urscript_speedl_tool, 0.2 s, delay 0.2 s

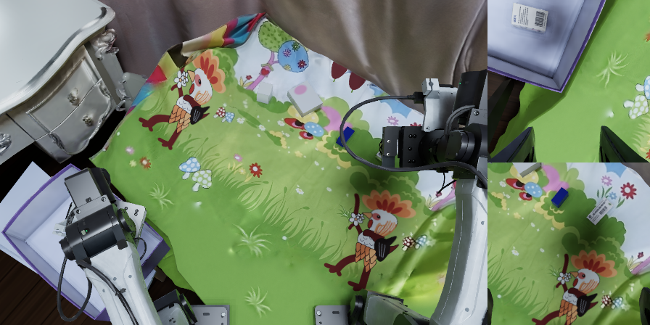R 286 600 305, -1 87 49, 100 1 -1, 98. L -236 742 197, -15 95 27, 23 -23 95, 45. Camera 928, -1 91 42, 100 1 0

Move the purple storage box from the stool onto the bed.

speedl(in_tool([0.000, 0.000, 0.000, 0.00, 0.00, 0.00]), a=5) # right
rq_move(0) # right
speedl(in_tool([0.023, -0.097, 0.084, 0.20, 0.01, -1.00]), a=5) # left
rq_move(140) # left
